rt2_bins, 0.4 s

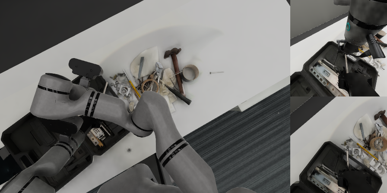R 376 -53 102, 4 -4 -100, -69 -72 0, 8. L 315 4 125, 33 -32 -89, -70 -72 1, 32. Camera 246 -192 706, 6 -5 -100, -49 -87 1

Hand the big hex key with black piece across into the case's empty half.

0 128 128 128 128 128 128 255 131 125 120 128 129 128 146
